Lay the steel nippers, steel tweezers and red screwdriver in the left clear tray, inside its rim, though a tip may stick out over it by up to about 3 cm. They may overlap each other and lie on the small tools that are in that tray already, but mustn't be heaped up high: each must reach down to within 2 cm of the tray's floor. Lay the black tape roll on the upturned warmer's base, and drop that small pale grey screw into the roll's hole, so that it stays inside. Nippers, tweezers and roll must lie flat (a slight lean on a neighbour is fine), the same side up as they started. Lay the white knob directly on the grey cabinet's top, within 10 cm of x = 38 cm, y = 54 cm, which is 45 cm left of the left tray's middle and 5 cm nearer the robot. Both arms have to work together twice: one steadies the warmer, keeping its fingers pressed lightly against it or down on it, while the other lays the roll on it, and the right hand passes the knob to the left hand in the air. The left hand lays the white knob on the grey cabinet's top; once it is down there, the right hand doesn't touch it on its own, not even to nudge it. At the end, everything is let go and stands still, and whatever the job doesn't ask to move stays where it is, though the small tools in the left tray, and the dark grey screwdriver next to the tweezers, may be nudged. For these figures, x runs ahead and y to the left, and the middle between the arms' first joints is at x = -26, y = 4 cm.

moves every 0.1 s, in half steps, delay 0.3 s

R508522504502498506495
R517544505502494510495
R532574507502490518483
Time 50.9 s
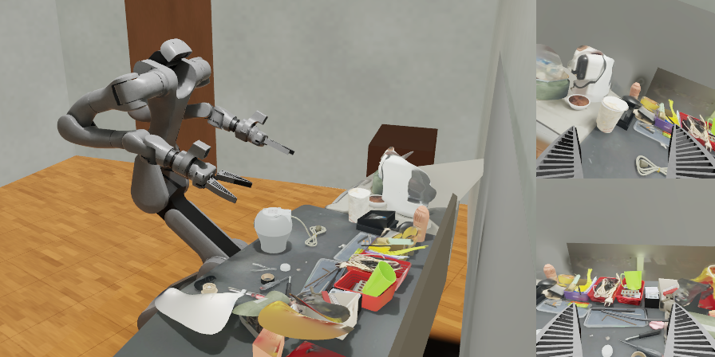C520 R482655634590532472469504405118e335617707 L524656752588536469480469407119e366616795

R542596510503486525487
R549604512503486526481
R550606509503486526488
R554606512503484526480
R554606512503484526487
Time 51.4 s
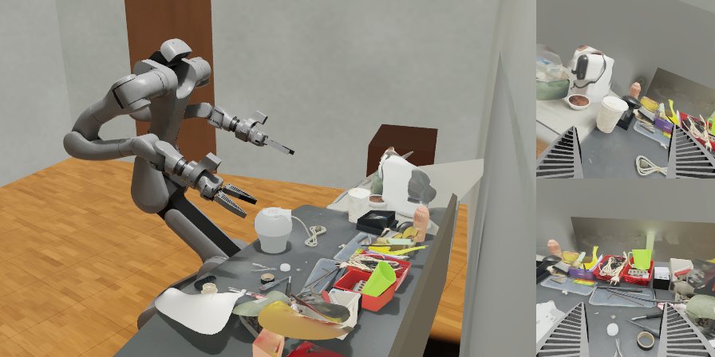C520 R487673637586547480476503403095e343631698 L524656752588536469480469407119e366616795

R554604508503484525481
R555602503503484525488
R545578500501488521488
R537552497501492515495
R523524498502496506500
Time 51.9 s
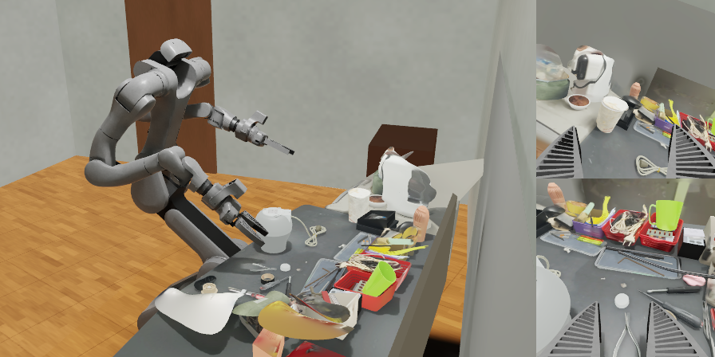C520 R498701640574567493488503401061e362650680 L524656752588536469480469407119e366616795

R511506500
R502500506
R501500504
R503500503
R502500506
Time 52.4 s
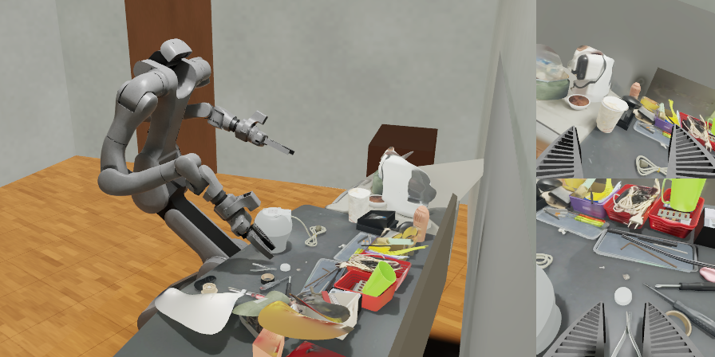C520 R503711639568573497492503400052e374655672 L524656752588536469480469407119e366616795

hold
hold
R520516501
R538532499
R530522495
R527518492
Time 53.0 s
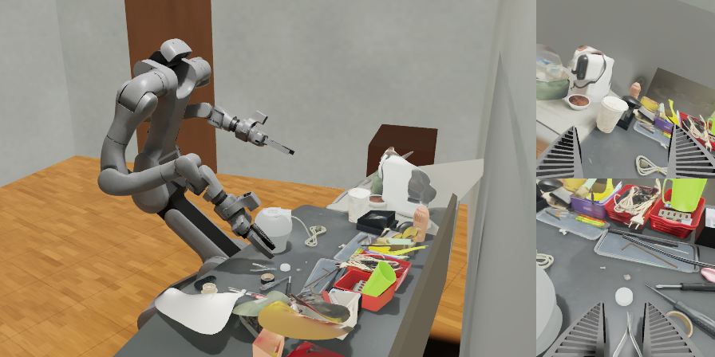C520 R504712640568573497493503400052e374655672 L524656752588536469480469407119e366616795

R527522492
R527522492
R523518492
R515510494
R511510494
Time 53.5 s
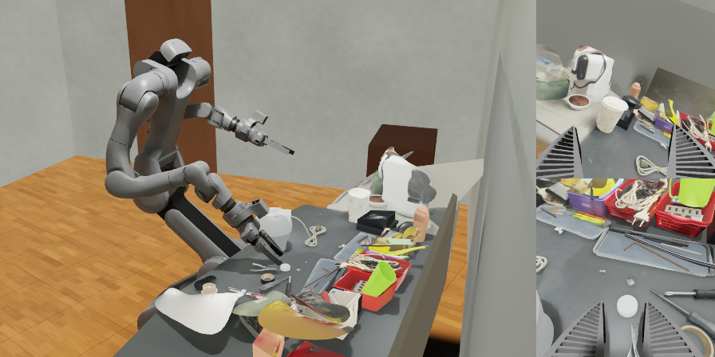C520 R511718640568573498493504400052e380656671 L524656752588536469480469407119e366616795

R509510495
R509510495
R509510495
R509510495
R507508495
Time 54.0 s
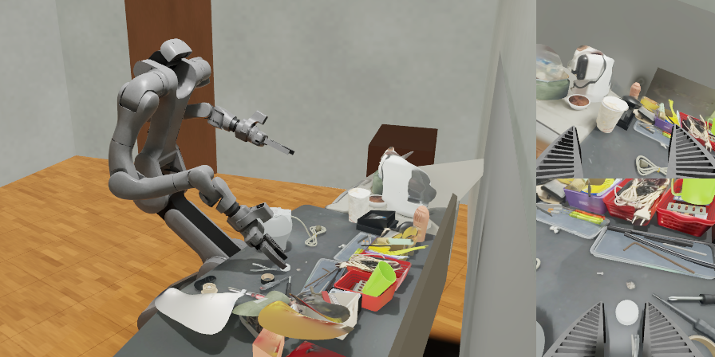C520 R514721640568573498493504400052e382656671 L524656752588536469480469407119e366616795

R504506494
R502506495
R500504496498500501495
R500502496498500501495
R500500496498500501490
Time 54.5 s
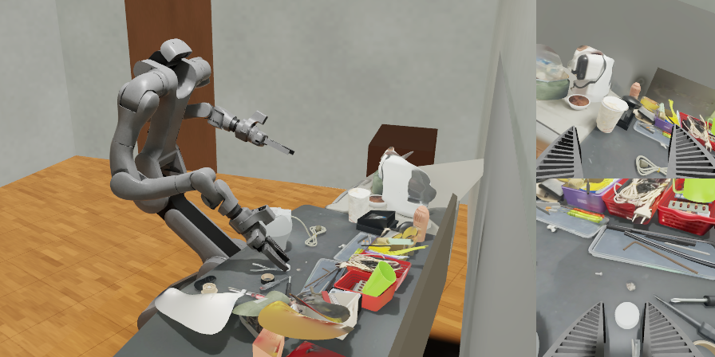C520 R516723640568573498493504400052e384657671 L524656752588536469480469407119e366616795

R499502498498500501490
R499502498498500501490
R499502496498500501490
R499500496498500501490
R499500498500500500490
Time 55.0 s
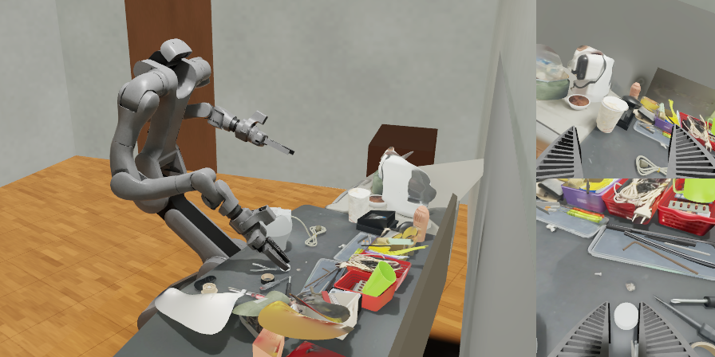C520 R516723640568573498493504400036e384657671 L524656752588536469480469407119e366616795

R499500498500500500495
R499500498500500500495
R500500500500500500495
R500500500500500500505
hold
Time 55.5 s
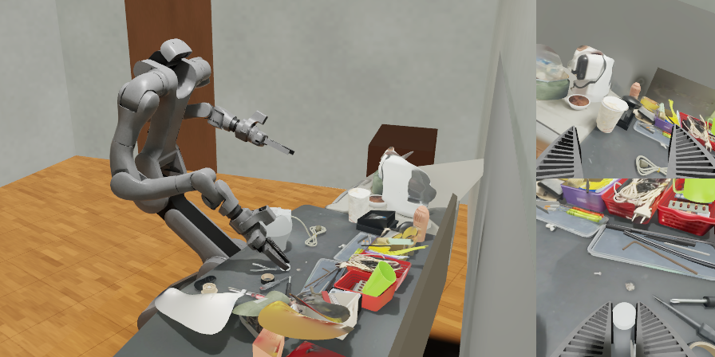C520 R516723639568573498493503400030e384657671 L524656752588536469480469407119e366616796

hold
R500484500 L497500491494508500500
R500468500 L495498481488516502500
R494438502501500497500 L491500465479526506492e527522550
R489420504504498494500 L488496451470532507492e542530572
R469418520513490484500 L485498442467536508489
R449426529521484477500 L485498442466536511494
R434434535524480474500 L486496445465532515490
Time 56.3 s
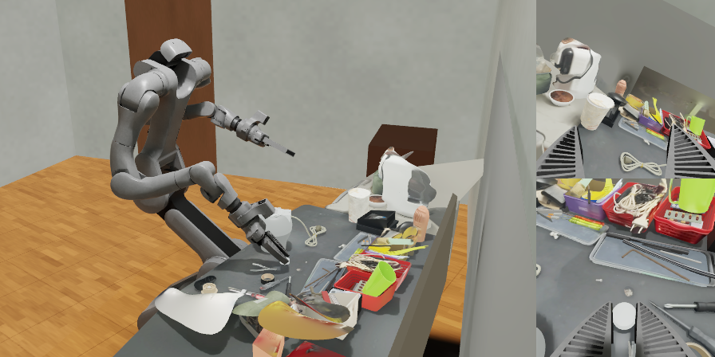C520 R515715639569573498493504400030e382656670 L522656748582533454469458415113e370619801

R431438538524480472500 L486494445465530519494e579550547
R431440538524480472500 L486496445466528523490e584548544
R431438538526480473500 L487500447469528526494
R435436537526482473500 L488498449469526531491
R442434539524482474500 L488496451469522533494
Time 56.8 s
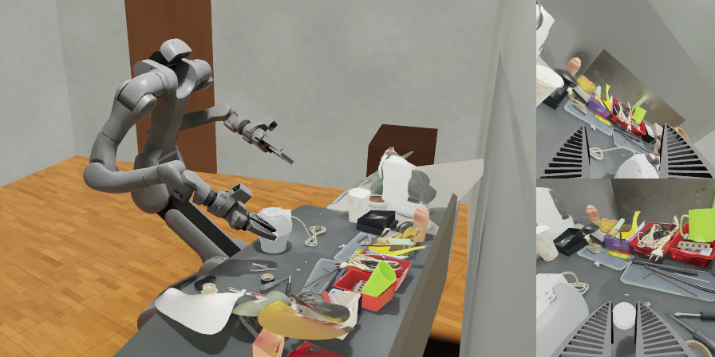C520 R504694645582553521511521403030e364651669 L518654735561522424456429444096e386630813

R457432546524482474500 L489494453473518536491e578516537
R473430553526484471500 L489494453473518538494e578498554
R496432559526484471500 L490506461478516540491
R513436565524482472500 L492504462479514542494
R535440570525482469500 L492502462482512543492e573468558
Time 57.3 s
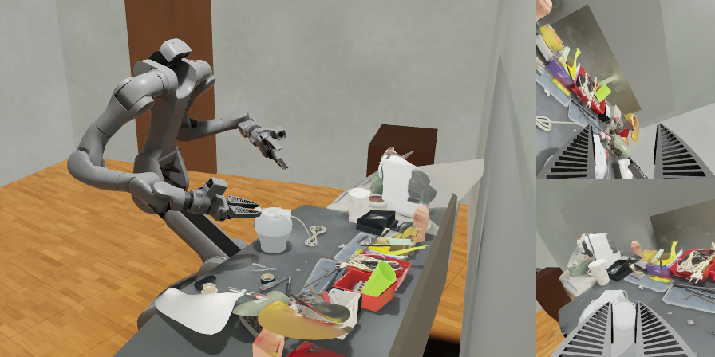C520 R492676657586525545534537413030e353645673 L513652722539512409474407476080e406639819

R546446568525482469500 L496504465484510544495e572458563
R554448565525482469500e558530483 L495512468489508547492
R556448565524484468500e564528478 L494508466490508548495
R551454558521484471500 L495506468489508547493
R550454554522484473500 L495506470491506546500
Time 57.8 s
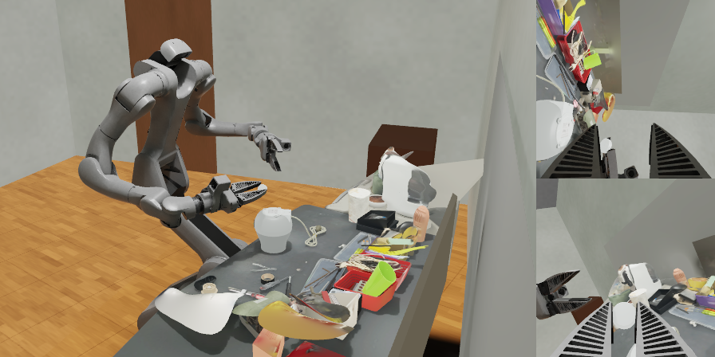C520 R497662675580492560557543430030e362650675 L511651711524506403511401497066e423634831

R541460540517488477500 L498504477494504536500
R530468529513492483500e541510478 L500504483496502525500
R516480513507496491500e512504474 L501502491498500511500
R506496498
R503496497
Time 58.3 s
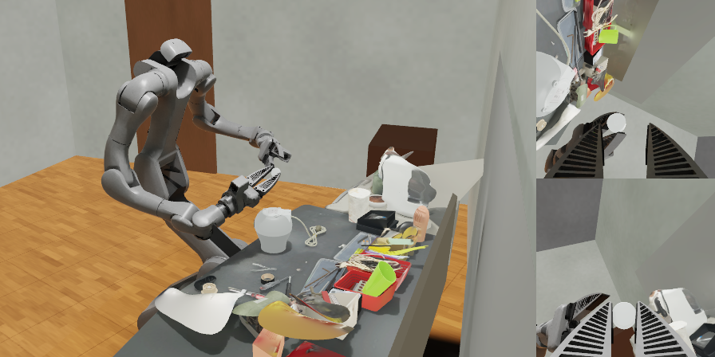C520 R508653690566465566574540447030e378655674 L509651703516504401547412504058e434630836

R501496497
R501494497
R501496497
hold
hold
hold
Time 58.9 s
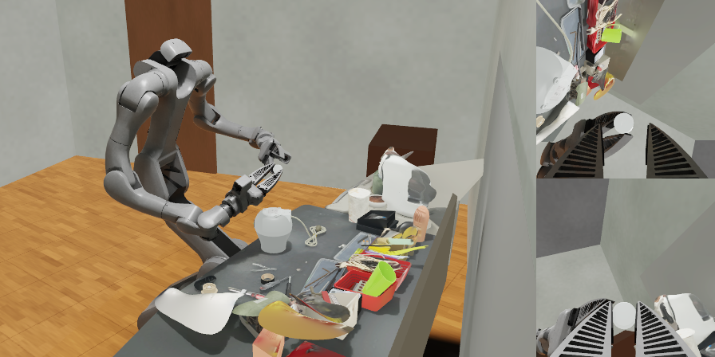C520 R509651691565462566576539448030e379656671 L509651703516504401550413504058e435630835

hold
L504502482
L508504463
L512502457
Re485496471 L513500459
Re482494464 L508500465
R499506496 L509500471
L505502485
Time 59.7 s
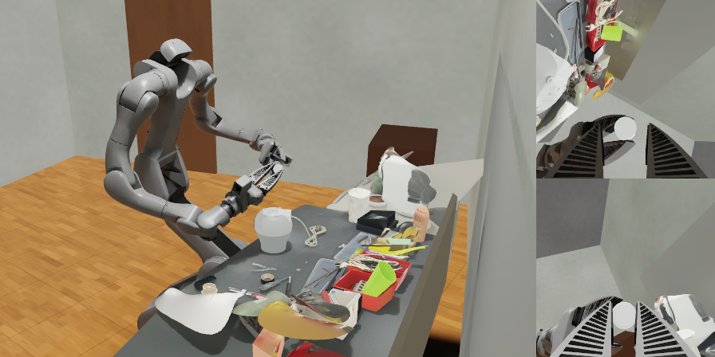C520 R509651691565462566576539448030e379656670 L510652696516504401551414504058e437633833

L504502494
L502504499502500499495
L502504499502500499495
L500502500502500499490
L500500500502500499490
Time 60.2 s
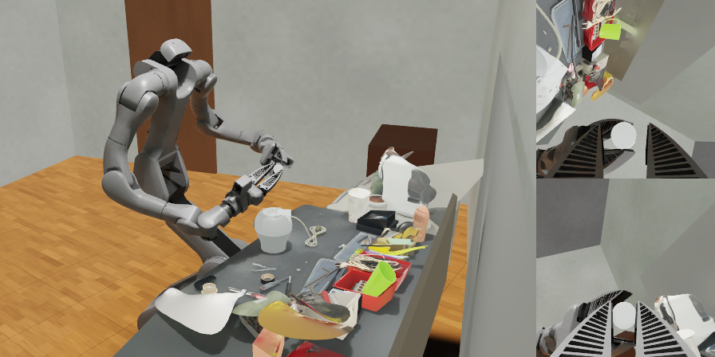C520 R509651691565462566576539448030e378655667 L511652691516504401550414505057e439636830

L500502500500500500490
L501502502500500500490
L501500502500500500490
L497498499500500500490
L497498499500500500490
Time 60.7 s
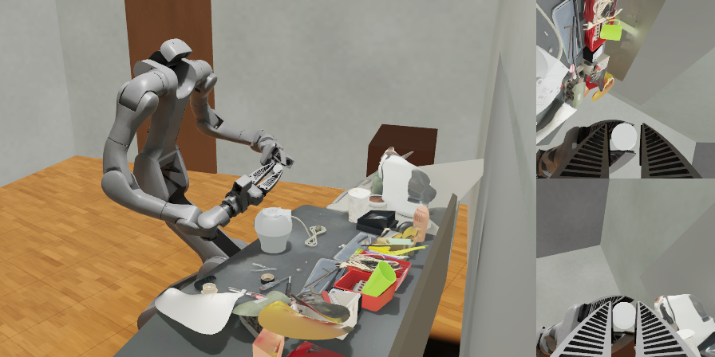C520 R509651691565462566576539448030e377655666 L511652691516505401550414504038e439636830

L498500501500500500490
L498500501500500500495
L500500500500500500495
R500500500500500500527 L499498498500500500495
R500500500500500500527 L499498498500500500505
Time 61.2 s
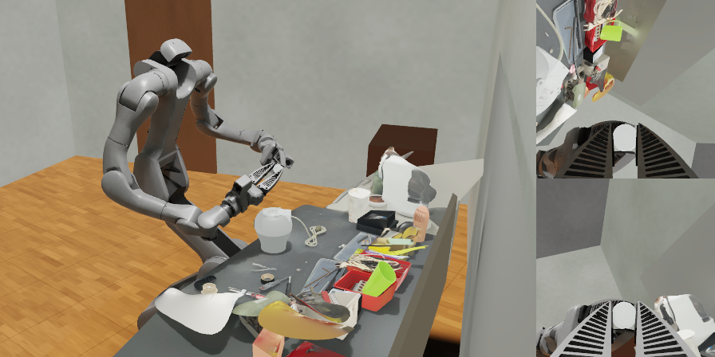C520 R509651691565462566576539448030e377655666 L511652691516505401550414504030e439636830

R500500500500500500516 L500502500
hold
hold
hold
hold
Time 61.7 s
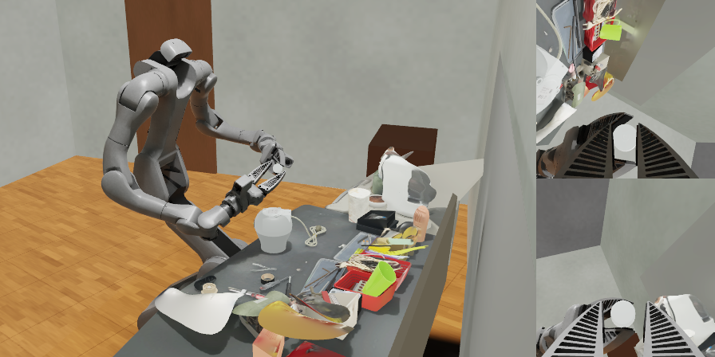C520 R509651691565462566576539448054e377655666 L511652691516505401550414504030e438635831

R488506490 L498500524
R475512477 L494498547
R456522450e471488462 L497500580503502497500
R444530435e469484450 L505504605509502495500
R447538426490510514500 L529512609523502487500
R454534415484520527500 L548522602537502480500
R456530414482522532495 L561522597541502478500
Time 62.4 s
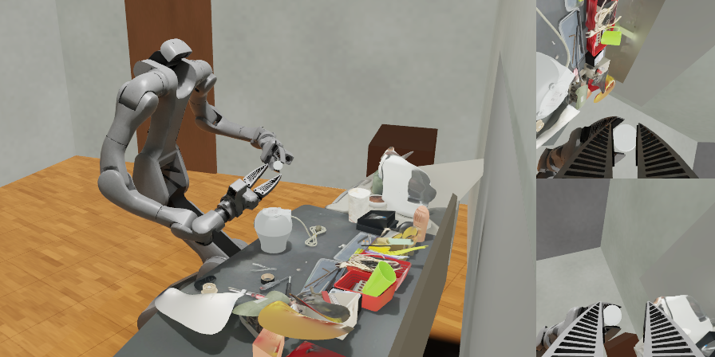C520 R504653684565461566576539448054e373653662 L512652703517507402548412502030e437629836

R459530419483520534495 L562520594541504478500e538422533
R461528418483520536494e410426463 L566520593540504477500e539424526
R461530418483522536500e418424468 L567526595542504476500
R460532421483522536495 L571532593544504475500
R462532420485520535500 L574532590542502476500
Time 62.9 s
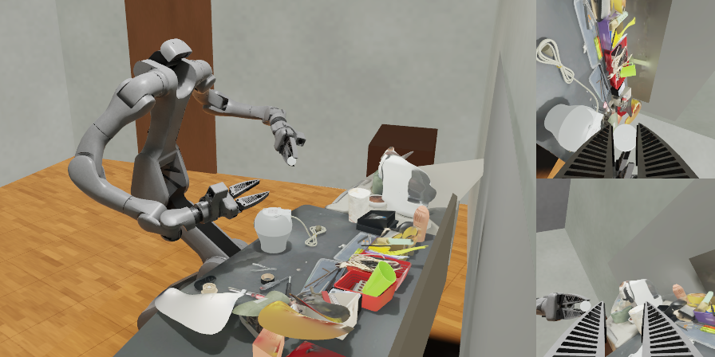C520 R496660660582487556555545430049e354642653 L527656729520534408532409473030e442612845

R463536422485520535495 L578534584542502474500
R463540422485522535500 L580538579542502474500
R462548427485522535495 L586540573540502475500
R463556428483522536500 L587544568540502475500e540478492
R466566436483522534495 L589548561540504475500e541482489
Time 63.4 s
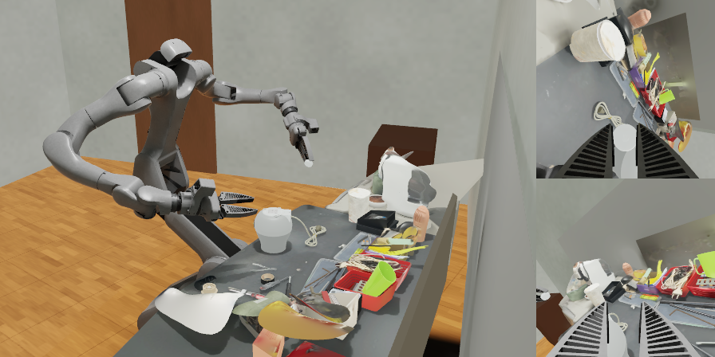C520 R488667635591520536524544414041e339626647 L546667753529561427512422439030e450602847

R468574443485522533500e496494500 L592552558540502475500
R472582453483522534495e504506500 L598550551539500473500
R477582460482522532500 L598552545539500473500
R483586470482522532495 L598554541539502473500
R485588471482522532500 L602550539538502471500e543532473
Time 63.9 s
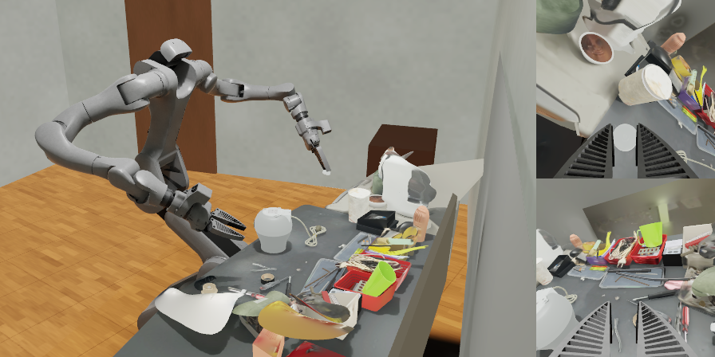C520 R480684616585551511492533406033e335620645 L566683770543577453496449414030e459600845

R499582475483520530495 L606544538538502469500e539548468
R513576476484520527500 L600546529535500472500
R522552479488514519500 L583530523526500478500
R528532483490510512500 L567514514517500483500
R518514491494506507500 L536504506507500491500
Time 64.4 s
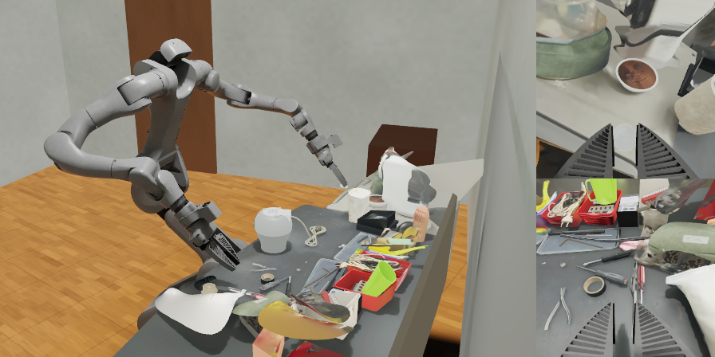C520 R474708608566574485465512407024e342627643 L587704783559578482487487402030e469605839

R512498498 L516494496
R503498501 L508492497
R500502504 L504496499
R500502504 L504496499
R500500504 L503498497
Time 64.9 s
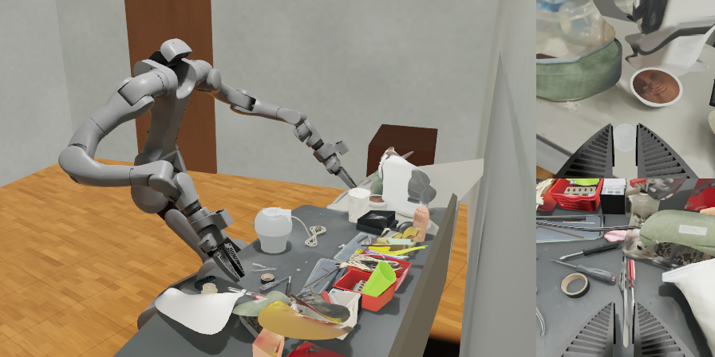C520 R478715605558578476458503409024e352636641 L597708786566574490486500401030e474610834

hold
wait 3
R511512496500498500490
R519522493500496500490
R519514489
R512512491
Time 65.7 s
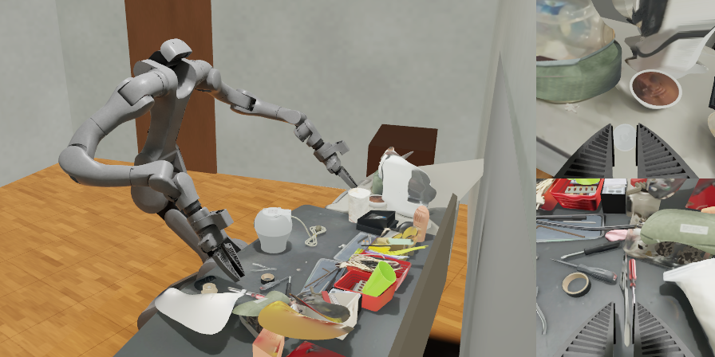C520 R478715605558578477459503409021e352636641 L598708786567574490486500401030e474610834

R506514493
R502514495
R502506495
R503506497
R503508497
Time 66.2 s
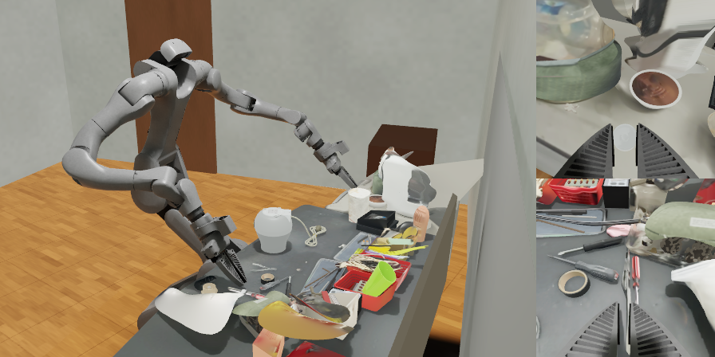C520 R480720605558578478460503408013e354637640 L598708785567574490486500401030e474610834

R503508497
R502506495
R502506495
R502504493
R502502493
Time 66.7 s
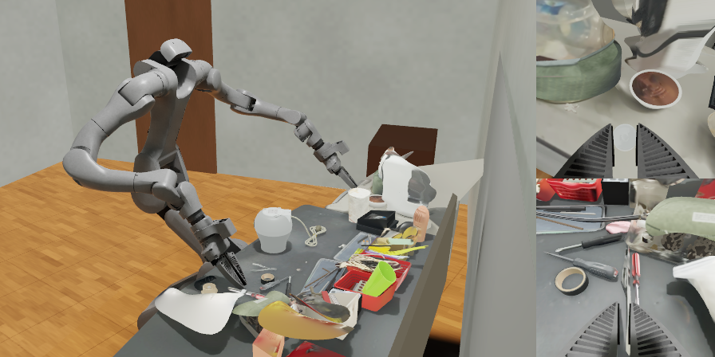C520 R480722605558578478460503408013e354637641 L598708785567574490486500401030e474610834

R502500493
R502498495
R502498495
R502498495
R502498495
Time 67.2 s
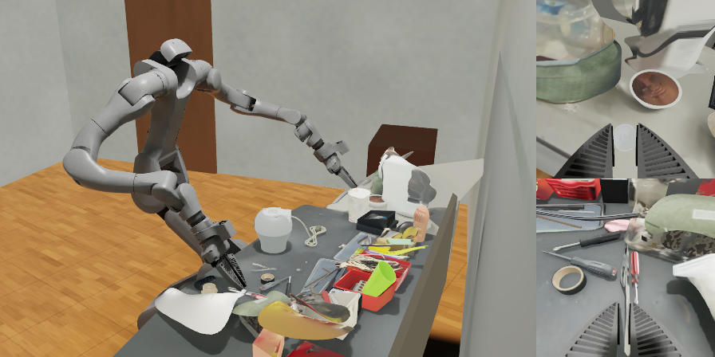C520 R480723604558578478460503408013e354637641 L598708785567574490486500401030e475610834

R501498497
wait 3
R499502498 L513512500500500500490
R499504496 L525524497
R499504496 L532522495
R499504498 L531516493
L526512495
R501502502 L519510495
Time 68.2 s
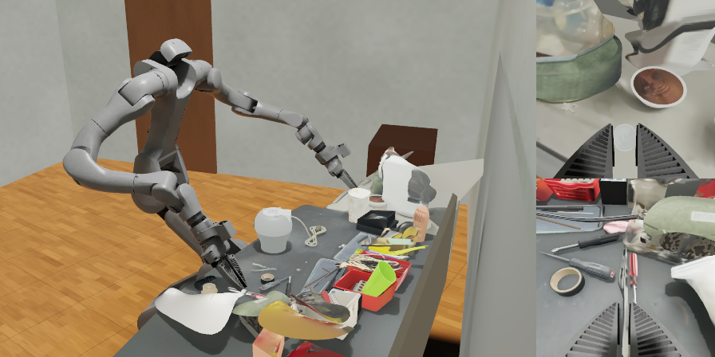C520 R480723603558578477460503408013e354637640 L600712786566574490485500401030e477612832

R501504502 L516508496
R501504502 L512508498
R499504503 L510506498
R499504503 L508506497
R499504503 L508508497
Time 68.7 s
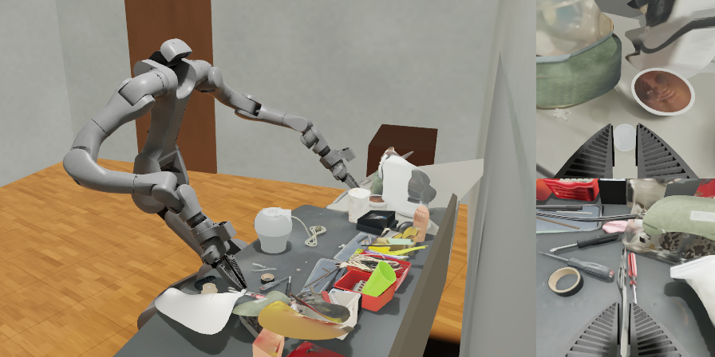C520 R480724603558578477460503408013e354637640 L605716785567574490486500401030e480615827

R498504501 L508508497
R496504501 L506506500
R496504501
R496504501
R496504501500500500488 L497502499500500500523
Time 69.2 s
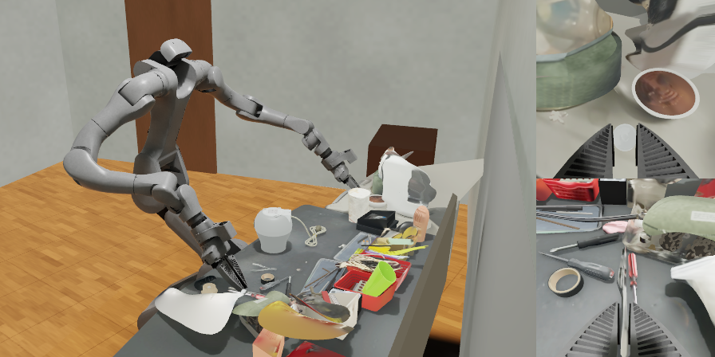C520 R481724603558578477460503408013e354637640 L607717784567574490486500401030e482616826

R496504501500500500488 L497502499500500500523
R496504501 L497502499500500500516
R496504501
R498502501
R498502501
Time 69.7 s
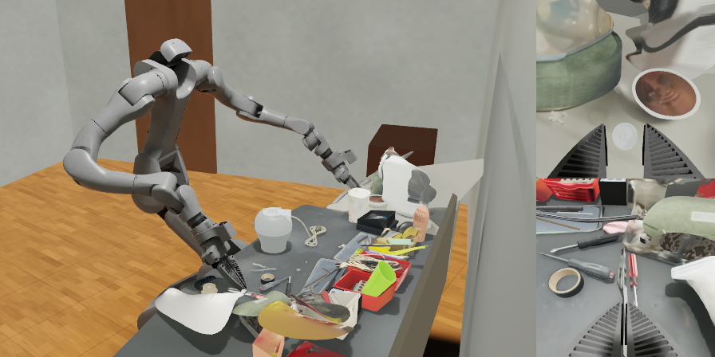C520 R481724603559578477460503408003e354637641 L607718784567574490486499401049e482616825

R496504501
R496504501
R498502501
R498502501
R496502501
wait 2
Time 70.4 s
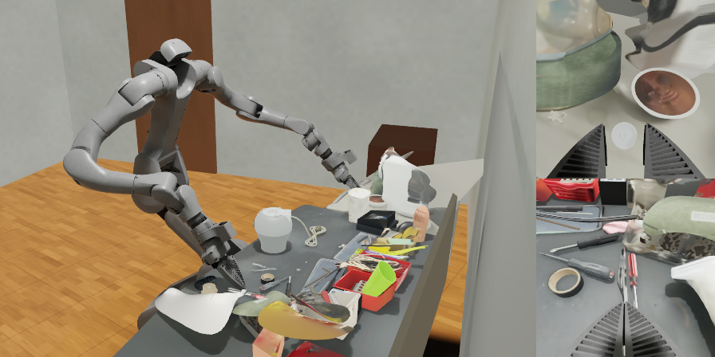C520 R481724603559578477460503408000e354637641 L607718784567574490486500401050e482616825

R500500500
R504496499
R504496499500498500518
R502498499500500500518
R502498499502500499516
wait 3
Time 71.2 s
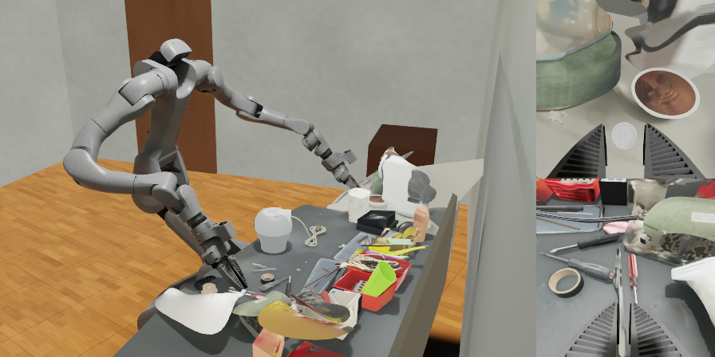C520 R481724603559578477460503408015e354637640 L607718784567574490486500401050e482616825

hold
R500502500
R500504500
R500504500
R497504499
R498506501
R498506501
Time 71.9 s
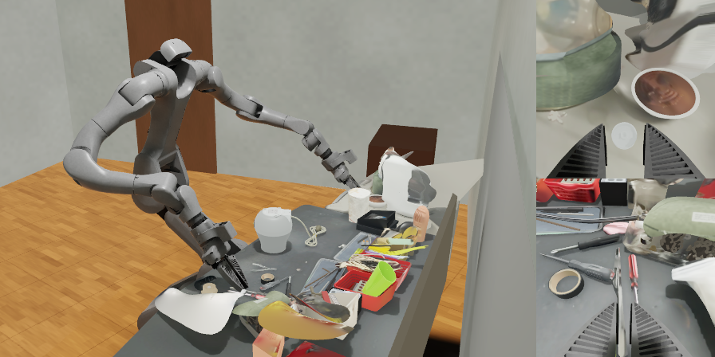C520 R481724603559577478460504408016e355637640 L607718784567574490486500401050e482616825

R498506501
R496506501
R496506501
R496506501
R496506501
R496506501
R496506501
R496506501
R496506501
R496506501
R496506501
R496506501
R496506501
R498496501
R500488500
R500488500
R503488497
R508488499497496499500
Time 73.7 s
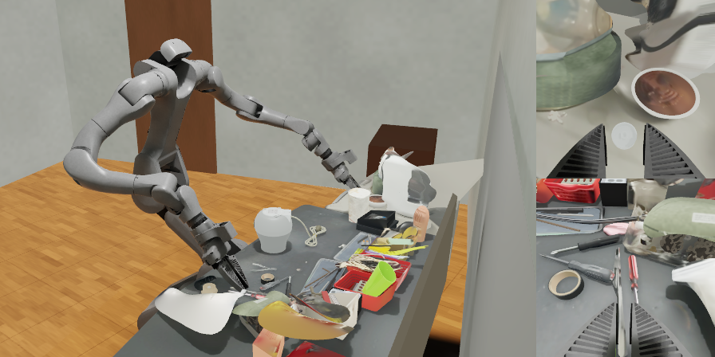C520 R481724603559578478461504408017e355637640 L607718784567574490486500401050e482616825

R513488501497492499500
R511494500499494498507
R507498495499498498507
R504500494499500498505
R506502498
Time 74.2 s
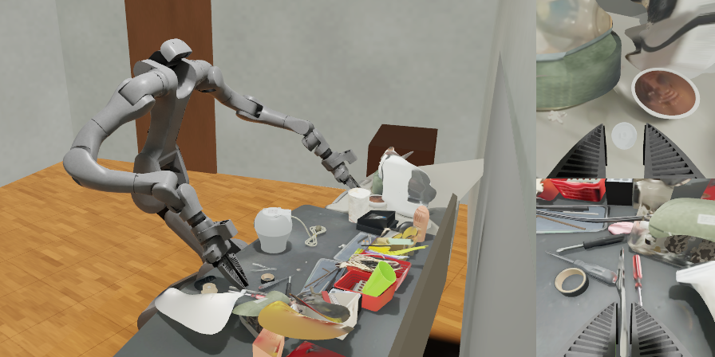C520 R481723604559578480464504407018e355636639 L607718784567574490486500401050e482616825

R506500498
R508498497
R506500498
R506500498
R504500499
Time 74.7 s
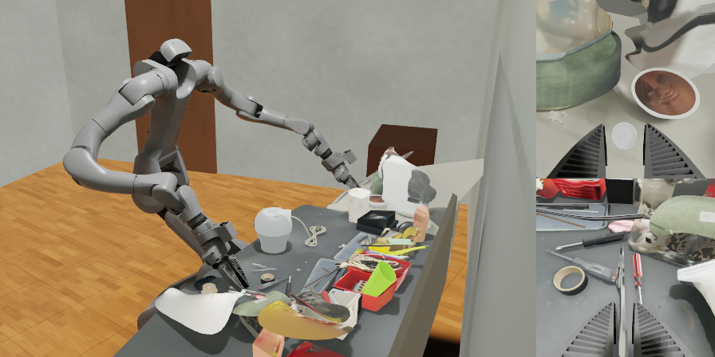C520 R481724604559578480464504407023e355636639 L607718784567574490486500401050e482616825

R502502499
hold
hold
hold
hold
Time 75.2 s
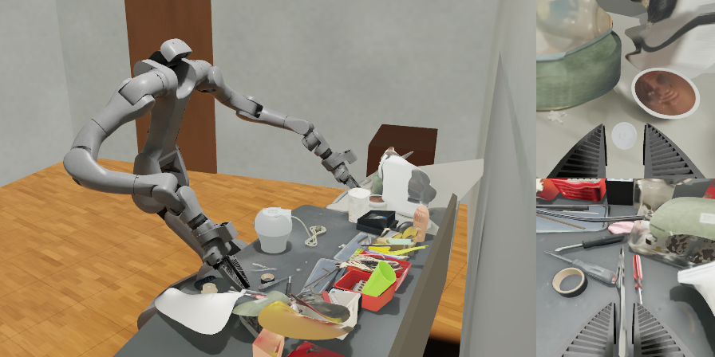C520 R482724604560578480464504407023e355636639 L607718784567574490486500401050e482616825

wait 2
R502502499500500500477
R502502499500500500477
R500502500500500500491
R500502500500500500492
R500502500500500500492
hold
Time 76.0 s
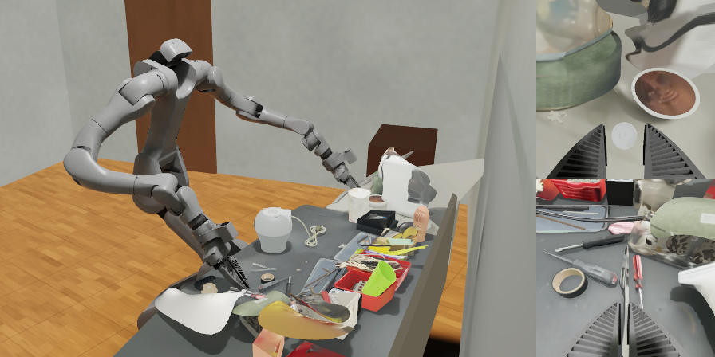C520 R482724604560577480464504407009e355636639 L607718784567574490486500401050e481616826

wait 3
R487492505 L486480503
R476482511 L472458506
R483448513 L443438506
R500418511 L419426504
R547424536496482500492 L395434492502516499508
R586444560493464498492 L379450483499530498508
R614448567492458495492 L366468477499532498512e398448559
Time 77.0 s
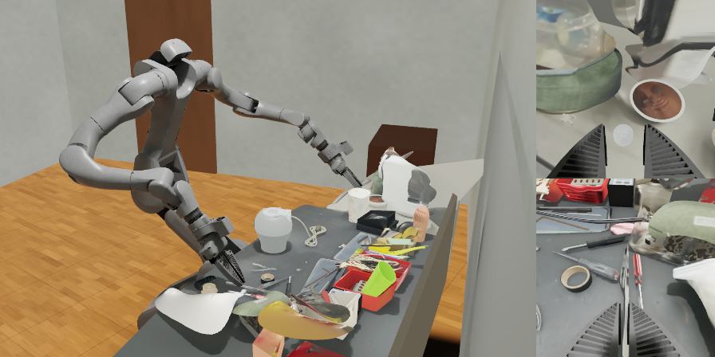C520 R479718606559578480464504407009e353634638 L602705784568572490487498401050e475611833

R620448565492458495492 L354478473498532501508e382480550
R624448559489458493492 L340496472498532505511
R627444555488456492492 L349492473497530503508
R628446553490458491492 L360488462496530501511
R631448550490460491492e622502466 L366488454496528500508
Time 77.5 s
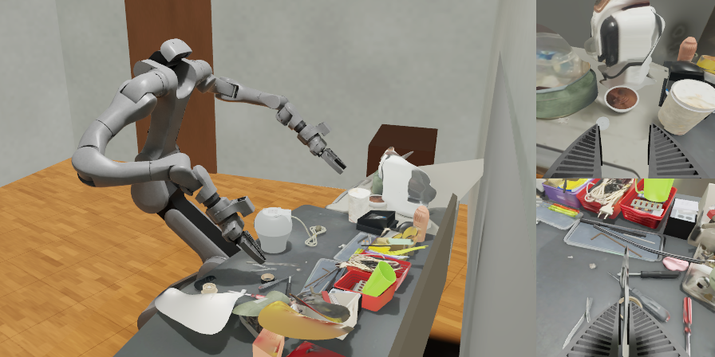C520 R498709624563578497494501400009e367634627 L578684778570566472465497406065e453598847

R635454553490460491492 L374492442495528498512
R639458559490458491492 L381492433494528496509
R639462559491458488492 L392496422494528496511
R642464561491460488492 L397502417493528494508
R638476567494460489492 L402510408493530494511e473506497
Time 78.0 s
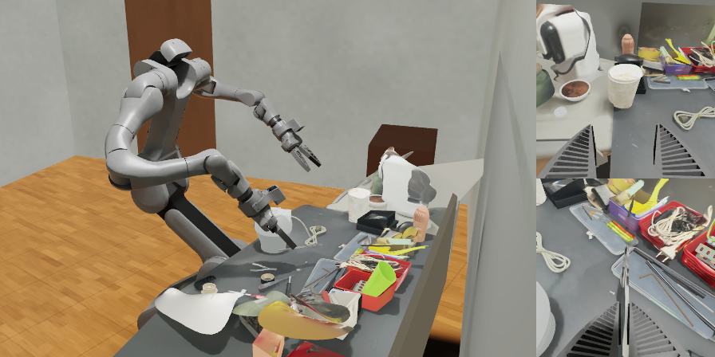C520 R524706643561578517533495406009e394634618 L546678766562562451441495419082e429595852

R637482571494458489492 L410514405493530494508e490514497
R633488572494458489492 L420516404493528494511
R633490577495458491492 L423520401493528492508
R626502577495462491492 L423520396493530492511
R618508578497468491492 L426520397493530492508
